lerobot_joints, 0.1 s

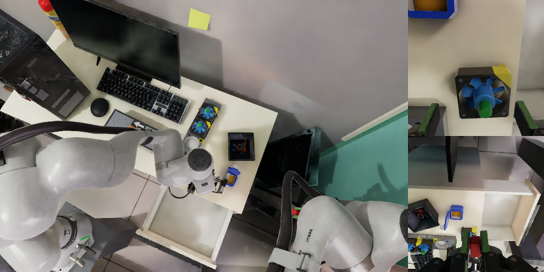R joints -13 -16 -4 -129 13 107 61, 433 -376 326, -4 25 -97, -98 -17 0, 12. L joints -12 23 -26 -127 20 145 34, 420 -34 61, -1 3 -100, -100 -8 1, 85. Camera 294 -122 1147, 26 13 -96, 47 -88 1
{"right_j1.pos": -12.8, "right_j2.pos": -15.6, "right_j3.pos": -3.6, "right_j4.pos": -129.4, "right_j5.pos": 13.0, "right_j6.pos": 107.0, "right_j7.pos": 61.3, "right_grip.pos": 14, "left_j1.pos": -11.5, "left_j2.pos": 22.9, "left_j3.pos": -26.4, "left_j4.pos": -127.4, "left_j5.pos": 19.6, "left_j6.pos": 145.3, "left_j7.pos": 34.5, "left_grip.pos": 99}

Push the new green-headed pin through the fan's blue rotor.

{"right_j1.pos": -12.8, "right_j2.pos": -15.6, "right_j3.pos": -3.6, "right_j4.pos": -129.4, "right_j5.pos": 13.0, "right_j6.pos": 107.0, "right_j7.pos": 61.3, "right_grip.pos": 0, "left_j1.pos": -9.6, "left_j2.pos": 20.0, "left_j3.pos": -28.1, "left_j4.pos": -130.8, "left_j5.pos": 17.4, "left_j6.pos": 147.4, "left_j7.pos": 36.2, "left_grip.pos": 100}
